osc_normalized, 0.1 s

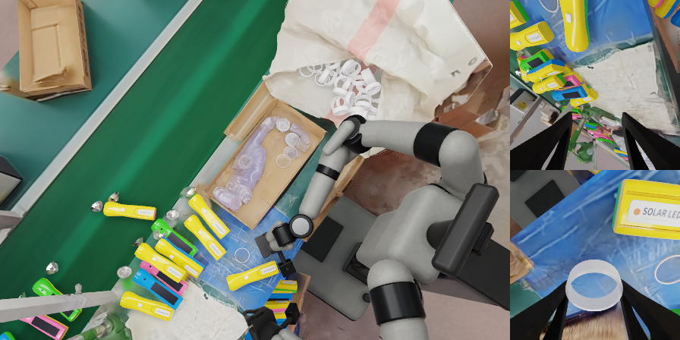R 261 179 45, -1 0 -100, 52 85 -1, 54. L 200 404 171, 57 17 -80, -73 55 -40, 52. Camera 287 244 1298, 12 -18 -98, -83 -55 0

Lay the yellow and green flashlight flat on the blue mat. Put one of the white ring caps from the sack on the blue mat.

[-0.007, -0.010, -0.046, -0.010, 0.009, -0.005, 0.03, 0.000, 0.000, 0.000, 0.000, 0.000, 0.000, -0.15]
